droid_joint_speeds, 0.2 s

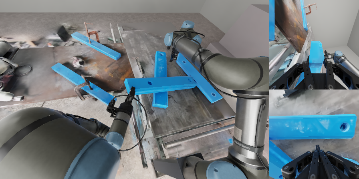R joints -90 -139 -55 -77 89 -71, 795 -516 86, 0 0 -100, 94 -34 0, 1. L joints -128 -133 -122 66 102 -80, 478 -91 160, 90 -41 -14, 4 -24 97, 50. Camera 149 7 705, 52 -18 -84, -19 -98 9

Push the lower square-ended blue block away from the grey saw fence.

[0.00, 0.01, 0.00, -0.01, 0.00, 0.00, 1.00, 0.00, 0.00, 0.00, 0.00, 0.00, 0.00, 0.88]
